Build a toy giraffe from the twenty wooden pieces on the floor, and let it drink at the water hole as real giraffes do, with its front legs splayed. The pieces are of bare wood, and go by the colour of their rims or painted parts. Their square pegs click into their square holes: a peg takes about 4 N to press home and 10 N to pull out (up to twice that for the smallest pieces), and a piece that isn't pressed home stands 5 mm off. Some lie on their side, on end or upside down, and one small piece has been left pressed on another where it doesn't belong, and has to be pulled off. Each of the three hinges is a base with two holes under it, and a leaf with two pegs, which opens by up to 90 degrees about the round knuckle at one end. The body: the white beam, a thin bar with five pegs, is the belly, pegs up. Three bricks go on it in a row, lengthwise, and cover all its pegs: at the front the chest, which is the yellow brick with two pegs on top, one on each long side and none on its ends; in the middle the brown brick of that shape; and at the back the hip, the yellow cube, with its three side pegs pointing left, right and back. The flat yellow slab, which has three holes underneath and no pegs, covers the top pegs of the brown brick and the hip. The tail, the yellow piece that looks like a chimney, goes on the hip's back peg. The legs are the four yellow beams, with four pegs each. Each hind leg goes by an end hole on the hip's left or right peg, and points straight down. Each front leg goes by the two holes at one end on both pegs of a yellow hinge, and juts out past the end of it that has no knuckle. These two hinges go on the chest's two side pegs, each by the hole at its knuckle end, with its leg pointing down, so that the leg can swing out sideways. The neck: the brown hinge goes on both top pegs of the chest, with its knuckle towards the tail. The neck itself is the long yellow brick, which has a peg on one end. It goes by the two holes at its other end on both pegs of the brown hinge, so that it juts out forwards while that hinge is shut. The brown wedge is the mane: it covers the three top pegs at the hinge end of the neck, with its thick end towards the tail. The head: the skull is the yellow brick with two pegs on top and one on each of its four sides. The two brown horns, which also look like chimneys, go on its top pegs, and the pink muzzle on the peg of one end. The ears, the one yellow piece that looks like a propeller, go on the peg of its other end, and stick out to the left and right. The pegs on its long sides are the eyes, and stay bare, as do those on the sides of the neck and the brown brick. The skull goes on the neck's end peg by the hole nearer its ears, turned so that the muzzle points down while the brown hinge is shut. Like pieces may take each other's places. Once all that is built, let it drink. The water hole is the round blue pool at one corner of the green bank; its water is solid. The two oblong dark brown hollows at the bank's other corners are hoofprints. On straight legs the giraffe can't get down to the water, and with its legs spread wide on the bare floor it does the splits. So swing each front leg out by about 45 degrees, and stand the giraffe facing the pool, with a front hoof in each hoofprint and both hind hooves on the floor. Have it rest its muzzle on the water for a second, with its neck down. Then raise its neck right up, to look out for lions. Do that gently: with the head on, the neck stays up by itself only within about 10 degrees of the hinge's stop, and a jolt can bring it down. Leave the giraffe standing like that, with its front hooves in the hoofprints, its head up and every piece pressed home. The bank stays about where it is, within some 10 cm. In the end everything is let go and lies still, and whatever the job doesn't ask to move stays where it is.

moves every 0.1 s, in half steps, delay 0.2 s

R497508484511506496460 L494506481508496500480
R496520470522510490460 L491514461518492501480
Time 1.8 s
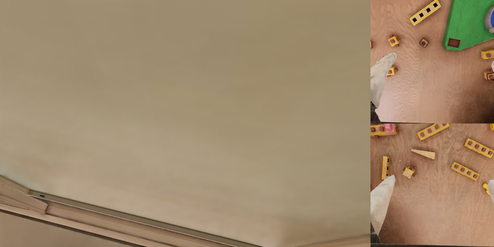C562 R413641370490590457401497515101 L575643341488590459403497523101

R496532458528512487463 L489528451526488499490
R497542462530514486481 L487540452528488499500
R500554469530514486493 L488554458530488496500
R503562471528514487500 L488562459530490496500
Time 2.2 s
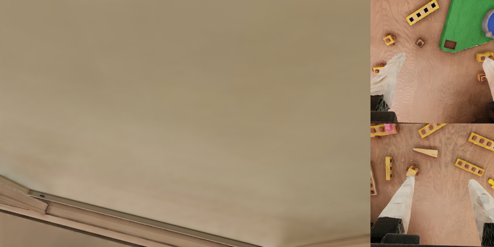C562 R412645364493594467402500522054 L573645333488593466402494517081

R508572476528514487500 L482574467528490497500
R511578482528512487500 L480582469528490495500
R517588491530514486500 L468590484528492499500
R520592498530514486500 L469596488526492495500
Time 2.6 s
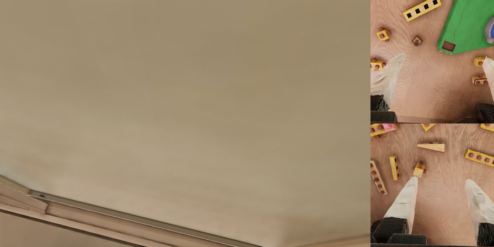C562 R413655357499598482406505533050 L570655324491597479401493507081

R528598509530512486500 L460604503526494495500
R532600516528514487500 L457608510524494496500
R538604527528514487500 L450610526524498496500
R544604537528512489500 L448610536521498494500
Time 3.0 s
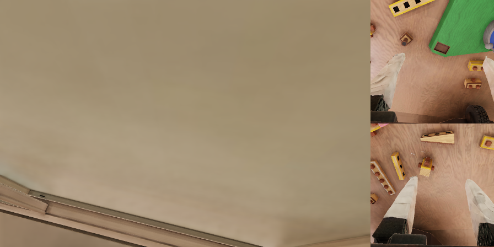C562 R416672354506600497411507544050 L563671320494599491400493499081

R550604548530512488500 L441608552519498494500
R554604557528510489500 L440604560517500493500
R555600565527510491500 L439596575515502493500
R556598573527510491500 L438588581513502495500
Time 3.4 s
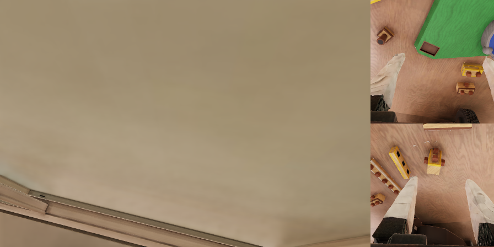C562 R424691359514598511416506555050 L552689325496600500400496494081

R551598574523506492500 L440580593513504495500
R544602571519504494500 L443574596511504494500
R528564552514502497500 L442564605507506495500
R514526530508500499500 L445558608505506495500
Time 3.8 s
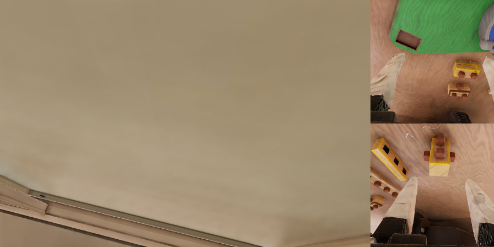C562 R433709369520595522421503561050 L540704337498600505400499492081

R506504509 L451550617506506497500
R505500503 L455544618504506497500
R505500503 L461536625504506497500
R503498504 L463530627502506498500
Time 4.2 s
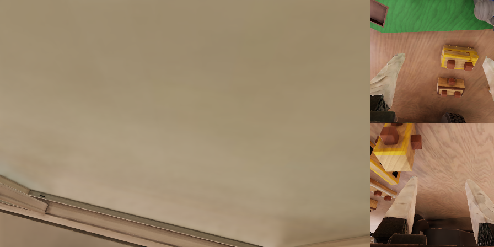C562 R435715374521594526421500562050 L529713354500600505400500492081

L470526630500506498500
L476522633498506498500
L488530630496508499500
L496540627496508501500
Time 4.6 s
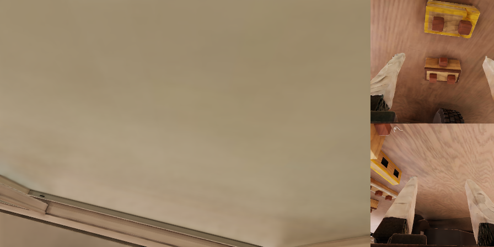C562 R435715374521594526421501562050 L520717375500600503400500492081

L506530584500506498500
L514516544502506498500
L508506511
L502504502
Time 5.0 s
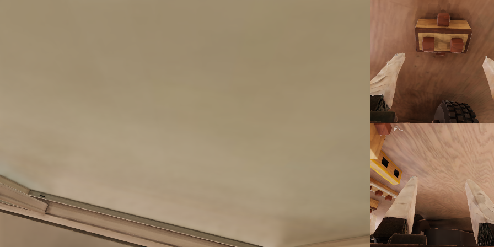C562 R436715374521594526421501562050 L518722393499600501400499496081

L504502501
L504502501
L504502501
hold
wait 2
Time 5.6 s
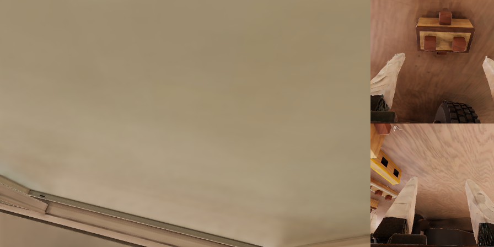C562 R436715374521594526421501562050 L518722393498600501400499496081

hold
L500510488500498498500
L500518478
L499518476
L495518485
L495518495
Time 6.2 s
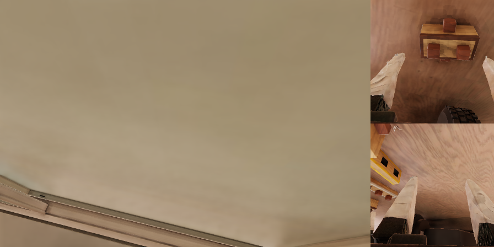C562 R436715374521594526421501562050 L519724391500600500400500496081

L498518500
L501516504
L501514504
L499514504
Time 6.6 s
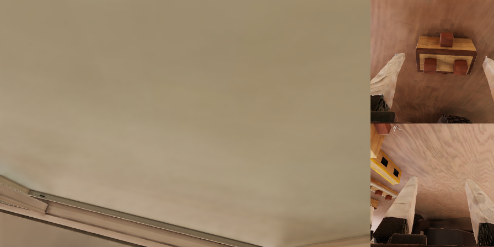C562 R436715374521594526421501562050 L519728389500600500400500495081

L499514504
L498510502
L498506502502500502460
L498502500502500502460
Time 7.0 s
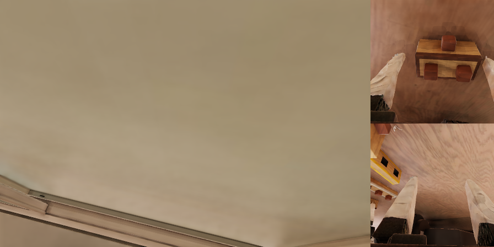C562 R436715374521594526421501562050 L519730390500600500400500495081

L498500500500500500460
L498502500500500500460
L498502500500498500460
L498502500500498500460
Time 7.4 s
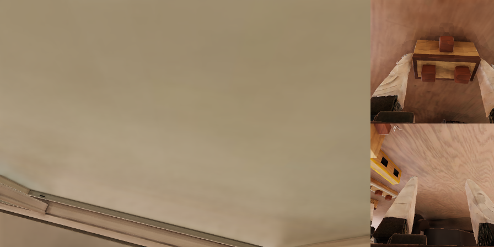C562 R436715374521594526421501562050 L519730390500600500400500495063

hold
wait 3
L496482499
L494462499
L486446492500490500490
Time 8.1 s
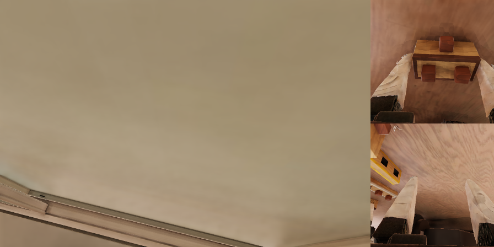C562 R436715374521594526421501562050 L519730390500600500400500495063

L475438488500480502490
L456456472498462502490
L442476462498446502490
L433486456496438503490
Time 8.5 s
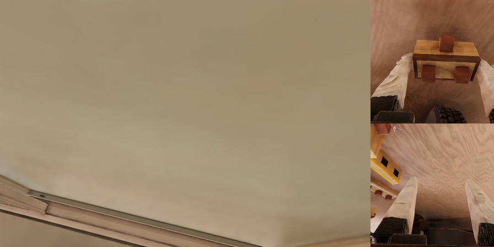C562 R436715374521594526421501562050 L517722390501600501402501483063

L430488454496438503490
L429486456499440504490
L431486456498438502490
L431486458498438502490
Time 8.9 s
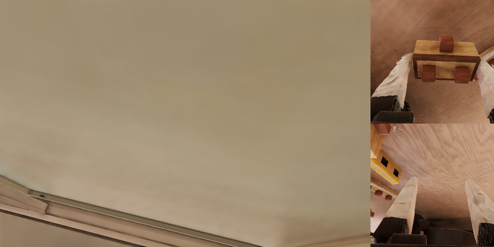C562 R436715374521594526421501562050 L506720383501600502418502443063

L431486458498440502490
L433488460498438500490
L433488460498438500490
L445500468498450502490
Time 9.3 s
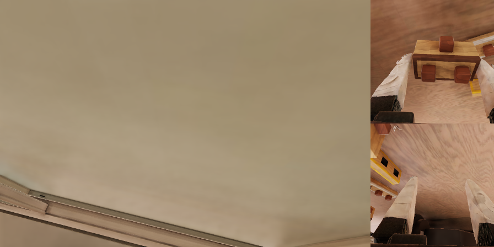C562 R436715374521594526421501562050 L495718376501600502452502413063

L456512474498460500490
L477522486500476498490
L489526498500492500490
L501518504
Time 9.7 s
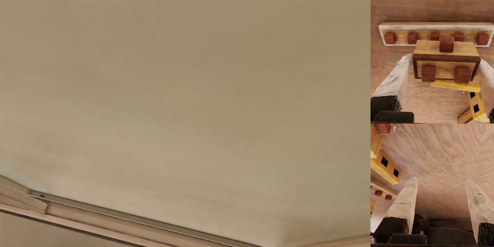C562 R436715374521594526421501562050 L484719369500600501484501401063

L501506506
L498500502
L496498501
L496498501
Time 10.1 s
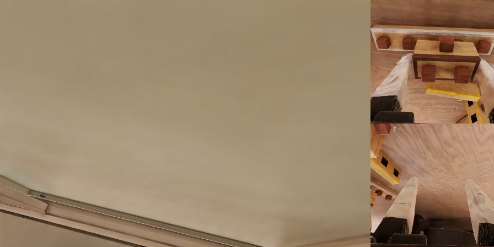C562 R436715374521594526421501562050 L485722369501600501486501401063

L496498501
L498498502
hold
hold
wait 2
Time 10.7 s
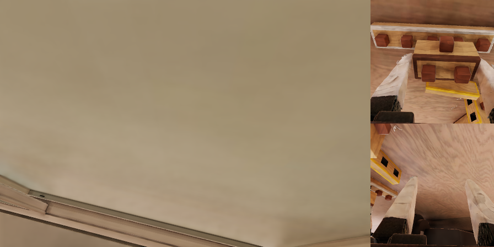C562 R436715374521594526421501562050 L484722369500600501487501401063

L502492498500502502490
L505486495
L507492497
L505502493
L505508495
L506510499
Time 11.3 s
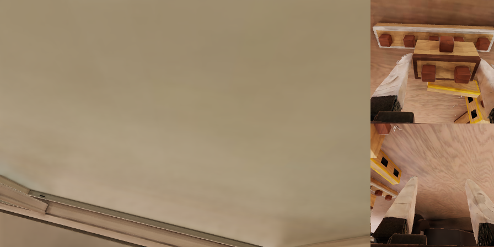C562 R436715374521594526421501562050 L485721369499600501486501401063

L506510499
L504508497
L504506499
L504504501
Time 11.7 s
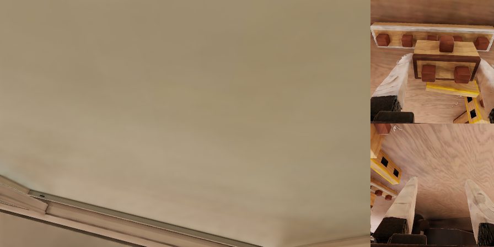C562 R436715374521594526421501562050 L485721369498600501486501401063

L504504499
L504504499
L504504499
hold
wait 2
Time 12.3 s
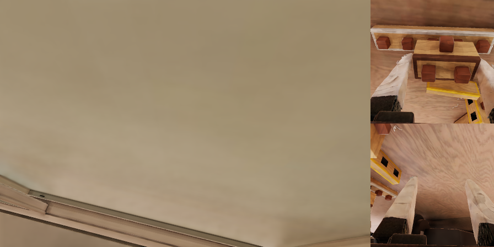C562 R436715374521594526421501562050 L485722369499600501486501401063

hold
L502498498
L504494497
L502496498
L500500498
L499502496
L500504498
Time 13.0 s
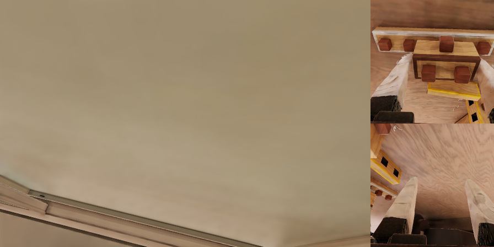C562 R436715374521594526421501562050 L486722369499600501485501401063

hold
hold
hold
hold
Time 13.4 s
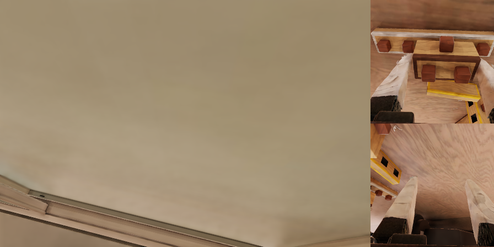C562 R436715374521594526421501562050 L486723369499600501485501401063

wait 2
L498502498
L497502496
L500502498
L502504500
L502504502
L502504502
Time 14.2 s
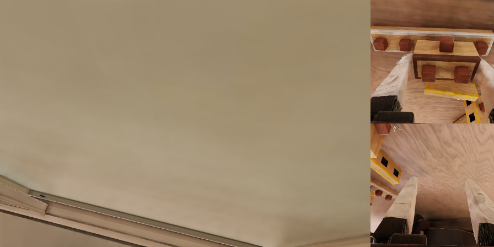C562 R436715374521594526421501562050 L485723368499600501486500401063

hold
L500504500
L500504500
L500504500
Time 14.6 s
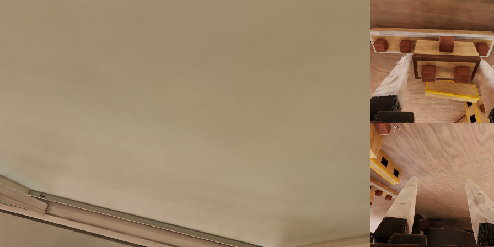C562 R436715374521594526421501562050 L485723368499600501486501401063

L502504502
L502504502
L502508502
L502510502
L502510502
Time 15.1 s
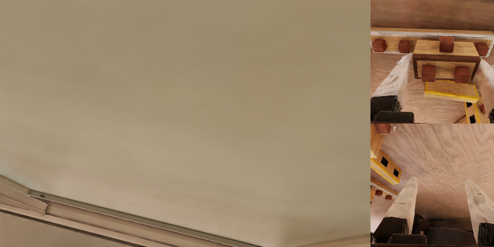C562 R436715374521594526421501562050 L485724368499600501485501401063

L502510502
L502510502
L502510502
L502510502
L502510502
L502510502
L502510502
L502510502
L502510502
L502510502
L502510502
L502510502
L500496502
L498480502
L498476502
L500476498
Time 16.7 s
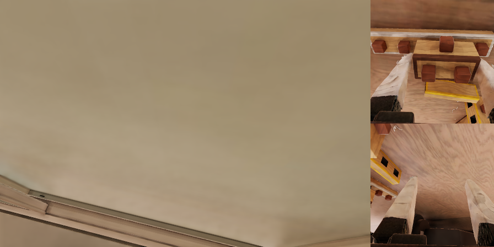C562 R436715374521594526421501562050 L485724368499600501485500401063

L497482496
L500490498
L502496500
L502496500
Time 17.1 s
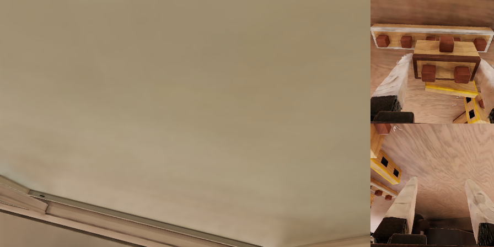C562 R436715374521594526421501562050 L485721368499600501486501401063

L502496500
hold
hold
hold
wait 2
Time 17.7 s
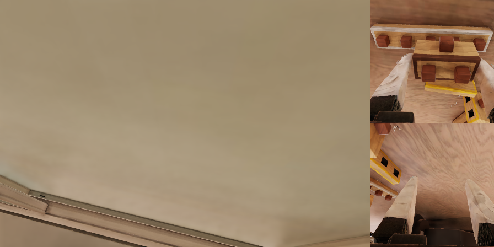C562 R436715374521594526421501562050 L485721368499600501486501401063

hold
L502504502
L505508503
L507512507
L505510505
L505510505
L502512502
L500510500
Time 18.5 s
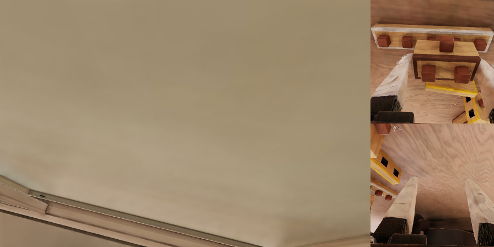C562 R436715374521594526421501562050 L485721369499600500486500401063

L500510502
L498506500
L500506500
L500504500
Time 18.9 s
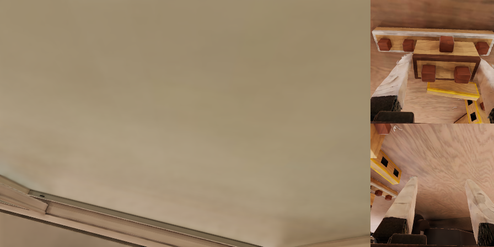C562 R436715374521594526421501562050 L486722369499600501485501401063

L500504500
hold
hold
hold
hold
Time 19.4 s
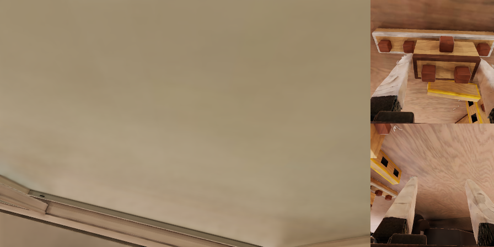C562 R436715374521594526421501562050 L486722369499600501485501401063

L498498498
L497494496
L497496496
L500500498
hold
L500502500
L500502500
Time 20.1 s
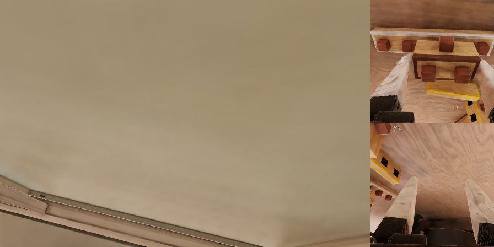C562 R436715374521594526421501562050 L486722369499600501485501401063

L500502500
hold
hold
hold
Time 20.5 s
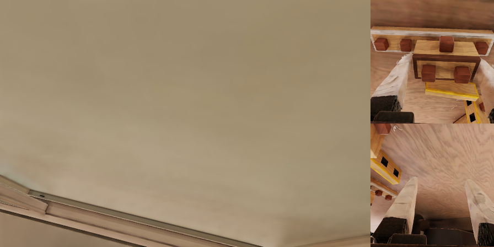C562 R436715374521594526421501562050 L486723369499600501486501401063

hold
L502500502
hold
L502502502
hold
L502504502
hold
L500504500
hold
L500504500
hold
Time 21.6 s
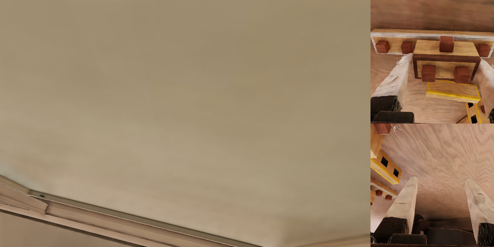C562 R436715374521594526421501562050 L486723369499600501485501401063

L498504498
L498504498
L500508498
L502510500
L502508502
